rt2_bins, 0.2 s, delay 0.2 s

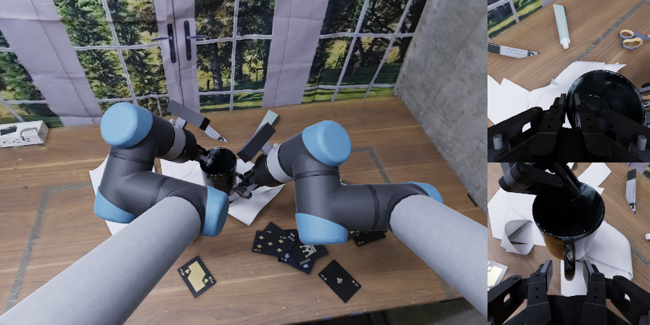R 581 -71 178, 39 42 -82, 73 -68 0, 39. L 663 16 195, 41 -41 -82, -70 -71 0, 9. Camera 163 -4 775, 62 -10 -78, -15 -99 0

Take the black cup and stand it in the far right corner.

0 129 128 127 128 128 128 180 128 128 128 128 128 128 255
